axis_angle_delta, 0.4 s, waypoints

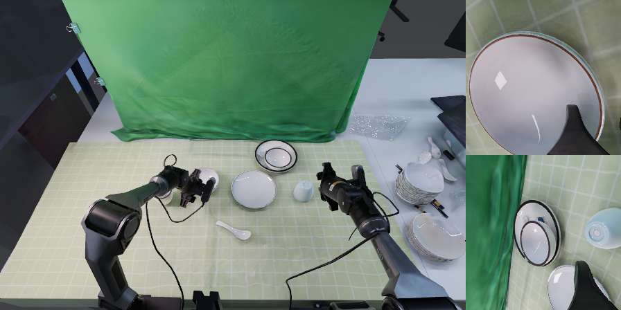R 358 -266 193, 68 5 -73, -70 -22 -68, 37. L 385 168 46, 32 -10 -94, -89 31 -34, 37. Camera -104 -9 875, 63 4 -77, 6 -100 -1

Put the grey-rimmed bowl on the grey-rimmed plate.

right position: 6.2 4.5 -3.1; rotation: 0.09 0.99 0.13 13.0; gripper: 3.6
left position: 0.5 -0.2 -1.0; rotation: 0.49 -0.60 0.63 0.4; gripper: 0.0
